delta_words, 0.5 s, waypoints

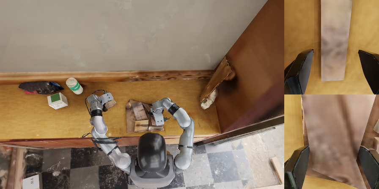R 95 1048 271, 0 100 -2, -98 -1 -20, 61. L -235 1043 320, 15 99 8, 52 -1 -86, 60. Camera 1888, 1 93 36, 100 -1 0

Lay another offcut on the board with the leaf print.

R right 1 down 3 tipaway 0 close 11 L right 2 down 20 away 2 tipaway 1 tipright 1 close 1
